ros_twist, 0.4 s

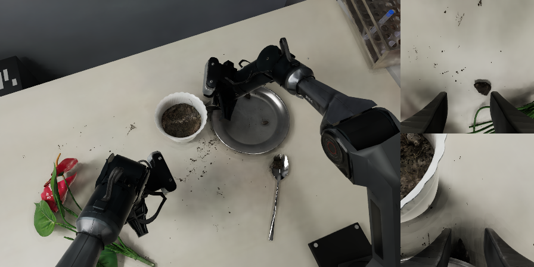R 514 -160 27, 27 55 -80, 89 -45 -1, 31. L 326 104 74, 8 19 -98, -99 -9 -10, 41. Camera 155 4 749, 36 -14 -92, -37 -93 0

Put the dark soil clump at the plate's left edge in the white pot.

right_twist: {linear: {x: -0.015, y: -0.013, z: -0.008}, angular: {x: 0.00, y: 0.01, z: 0.00}}
right_gripper: {position: 0.032}
left_twist: {linear: {x: -0.026, y: 0.027, z: -0.020}, angular: {x: 0.10, y: 0.07, z: 0.04}}
left_gripper: {position: 0.042}
